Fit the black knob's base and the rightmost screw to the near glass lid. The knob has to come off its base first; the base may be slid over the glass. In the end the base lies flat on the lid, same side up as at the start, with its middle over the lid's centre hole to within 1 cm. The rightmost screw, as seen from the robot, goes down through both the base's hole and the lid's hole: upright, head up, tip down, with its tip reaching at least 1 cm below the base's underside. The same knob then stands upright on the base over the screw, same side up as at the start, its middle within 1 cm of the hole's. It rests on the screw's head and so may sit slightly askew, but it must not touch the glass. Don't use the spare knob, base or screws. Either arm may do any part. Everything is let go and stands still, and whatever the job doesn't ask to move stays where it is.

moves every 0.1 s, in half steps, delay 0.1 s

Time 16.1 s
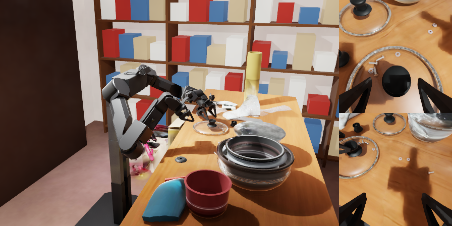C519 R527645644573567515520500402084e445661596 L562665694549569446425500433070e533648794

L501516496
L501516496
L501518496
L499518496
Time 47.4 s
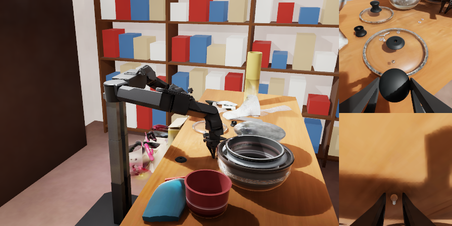C519 R556683602508598481592500539023e489600614 L537662724558550436426500433046e507654828

R499500498501500502488
R500500500501500502490
R501500502500500500492
R501500504500498500495
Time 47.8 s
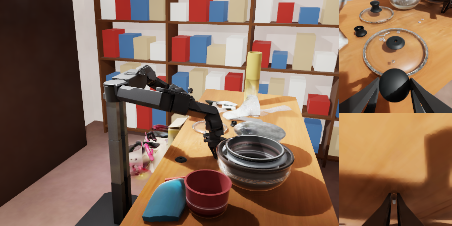C519 R557683601508598481592500539008e490600614 L537662724558550436426500433046e507654828

R503500508502498499495
R502500506500498500495
R501500504500500500504
R501500504
R504500505
R501500504
hold
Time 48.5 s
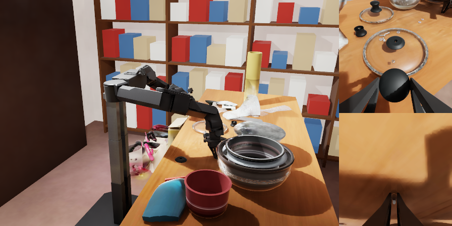C519 R557683601508598481592500539008e490600614 L537662724558550436426500433046e507654828

hold
hold
R501472504513508496500
R501444508525516494500
R503438522533522491500
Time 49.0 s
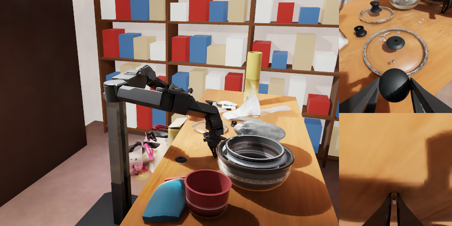C519 R556682604507599486593499537008e489600613 L537662724558550436426500433046e507654828

R505438521530526488500
R505458540532526487500
R502472556534526489500
R499490534523514492500
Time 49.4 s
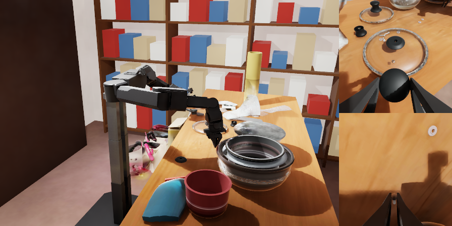C519 R557671614513599506597486520008e485598609 L537662724558550436426500433046e507654828

R494500534521514495500e482516479
R494490546525520494500e477516476
R497488524517512494500
R495492529521514495500
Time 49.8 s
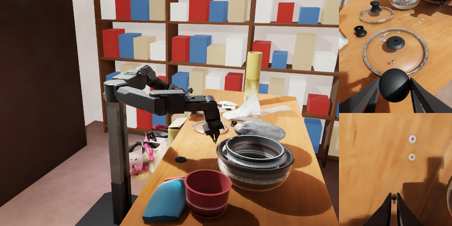C519 R557670624518596521598481507008e482602605 L537662724558550436426500433046e507654828

R497490547526520496500
R494494532520512496500e482504483
R493496530520512496500e480498484
R491492541521520495500
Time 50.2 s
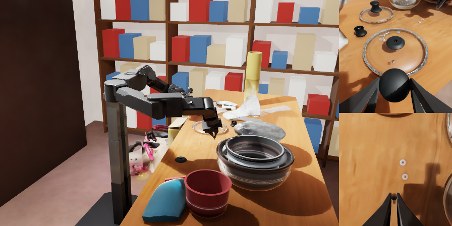C519 R558668635524591535597478492008e479605602 L537662724558550436426500433046e507654828

R491490528513512496500
R484496535516508499500
R493496549524518496500
R485504532516510499500
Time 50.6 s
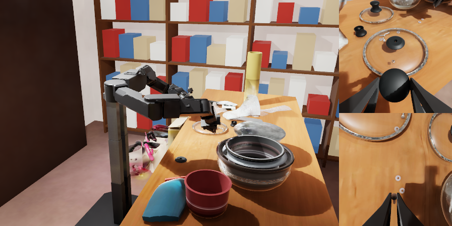C519 R559664644533583544594475477008e476606600 L537662724558550436426500433046e507654828

R482502540518510498500
R494486553527520493500
R486490540520508496500
R484496546520508497500e482536485
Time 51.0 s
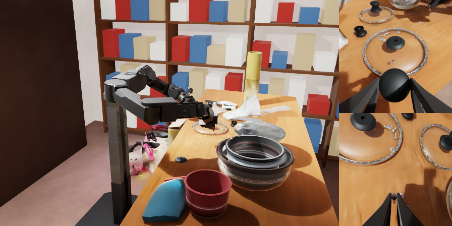C519 R558663655540575553590477464008e473611597 L537662724558550436426500433046e507654828

R497484554528520495500e480544485
R485490543522510497500
R484496546520508496500
R498484551527520493500
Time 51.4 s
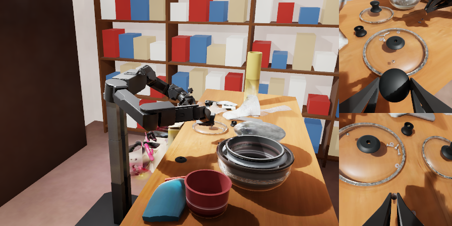C519 R559661664549565558584480450008e472617596 L537662724558550436426500433046e507654828

R487492542520508497500
R484502552518504496500
R500494557521514493500
R489500575522510497500
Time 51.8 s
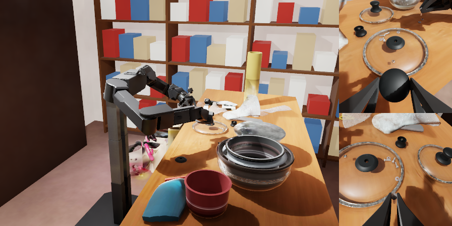C519 R559660671557555561578485440008e471622596 L537662724558550436426500433046e507654828

R487502589522506497500
R493498587525508494500
R491498581523508494500e518566528
R490502552512502498500e508548518
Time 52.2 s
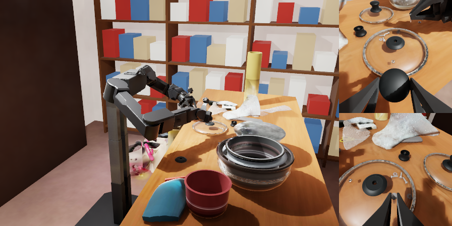C519 R559661687566542562571493430008e474632600 L537662724558550436426500433046e507654828

R491500543512502498500
R504496530511508494500
R499494540513506494500
R492504540509502497500
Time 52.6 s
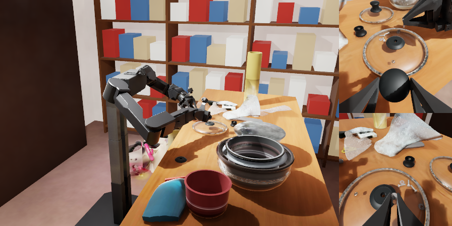C519 R559661692569537563568497427008e476639603 L537662724558550436426500433046e507654828

R495500529508502497500
R500496519506504498500
R499498515
R498500513
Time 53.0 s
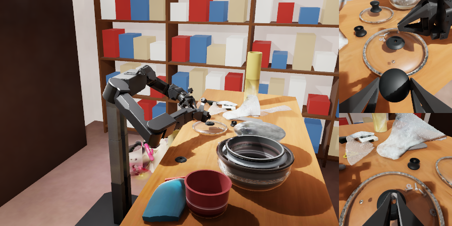C519 R559663697570534562566500425008e478643606 L537662724558550436426500433046e507654828

R501504508
R502508506
R503512503
R505514503
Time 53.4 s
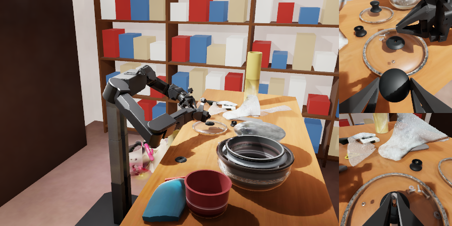C519 R559663699570533563567501426008e479644607 L537662724558550436426500433046e507654828

R506512500
R504508499
R501506497
R501506497
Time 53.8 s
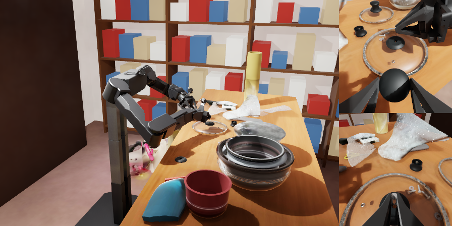C519 R559663699570533563567501425008e479644607 L537662724558550436426500433046e507654828

R501506497
R501506497
R501506497
R501506497
R501504497
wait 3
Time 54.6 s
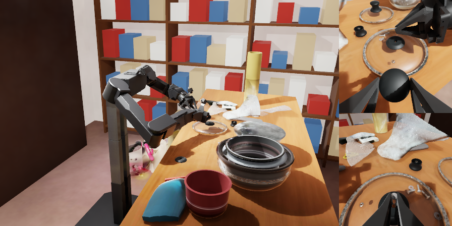C519 R560664699571533563566500425008e479645607 L537662724558550436426500433046e507654828

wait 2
R500504500
R500508500
R501510502
R501512502
R501510504
R499510504
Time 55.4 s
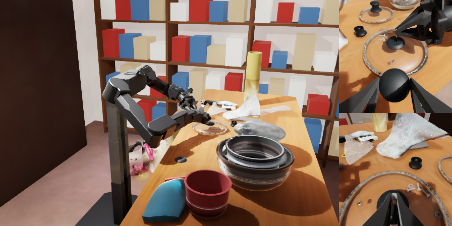C519 R560666699571533562566500425008e479645608 L537662724558550436426500433046e507654828

R500508506
R500508506
R500506506
R499502504
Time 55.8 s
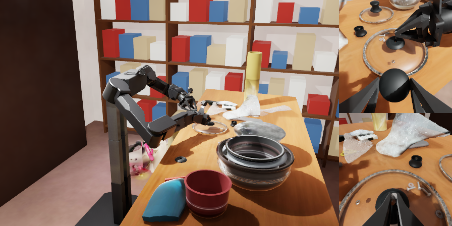C519 R560667699571533562566500425008e479646608 L537662724558550436426500433046e507654828

R499500504
R499498504
R499498504
R499498504
R499498504
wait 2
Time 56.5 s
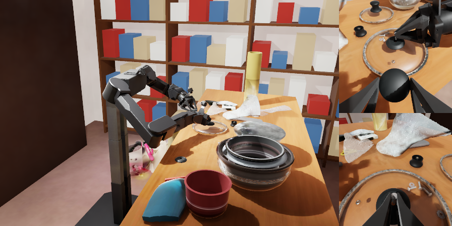C519 R560668699571533563566500425008e479646608 L537662724558550436426500433046e507654828

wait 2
R500502500
R501504502
R501508502
R501512502
R500514500
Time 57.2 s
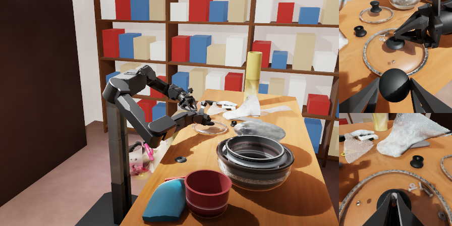C519 R560668700571533563566500425008e479646608 L537662724558550436426500433046e507654828

R502512499
R502508499
R502504499
hold
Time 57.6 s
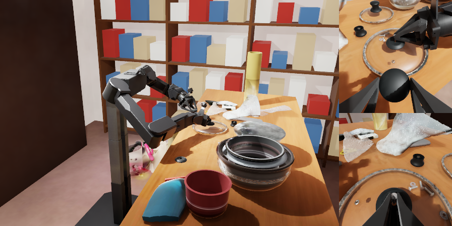C519 R560670700571533563566500425008e479647609 L537662724558550436426500433046e507654828

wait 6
R500502500
hold
R498506501
R500506500
R500508500
R500510500
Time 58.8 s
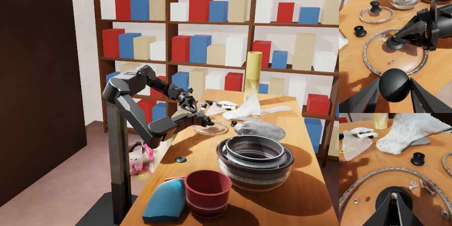C519 R560671700571533563566500425008e479647609 L537662724558550436426500433046e507654828

R500506500
hold
R500504500
R499504498
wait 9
R500500500
hold
hold
hold
R500500500500500500514
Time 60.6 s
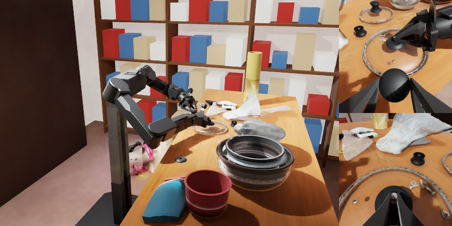C519 R560671700571532563566500425008e479648609 L537662724558550436426500433046e507654828

R500500500500500500514
R500500500500500500511
hold
hold
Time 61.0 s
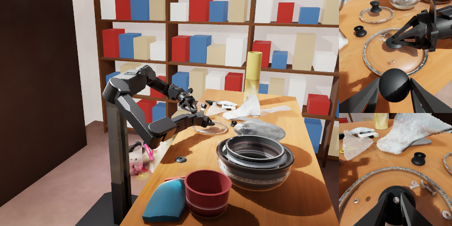C519 R560671700570532563567500426020e479648609 L537662724558550436426500433046e507654828

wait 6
R494486494 L500500500506500504500
R487472487 L498498501512500511500
R469460470500500500510 L503486495512500511500
R458448451501500497509 L502482493511502509500
